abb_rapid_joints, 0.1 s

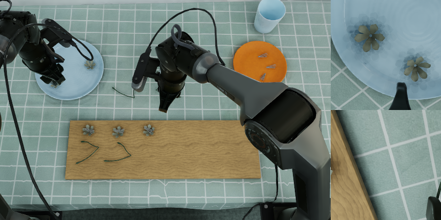R joints 40 124 -91 2 60 -38, 326 -25 51, 2 6 -100, 95 -32 0, 2. L joints -3 115 -79 1 60 38, 378 272 69, 0 0 -100, -69 -72 0, 43. Camera -2 10 847, 34 -3 -94, -3 -100 2
T_ROB_R: MoveAbsJ [40.4,123.8,-90.8,1.7,59.9,-38.3], vmax, fine, tool0;
T_ROB_R: g_MoveTo 2.1;
T_ROB_L: MoveAbsJ [-2.9,114.5,-79.1,0.5,60.3,37.5], vmax, fine, tool0;
T_ROB_L: g_MoveTo 42.6;

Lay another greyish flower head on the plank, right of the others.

T_ROB_R: MoveAbsJ [40.2,122.3,-92.5,1.6,62.7,-38.1], vmax, fine, tool0;
T_ROB_R: g_MoveTo 0.0;
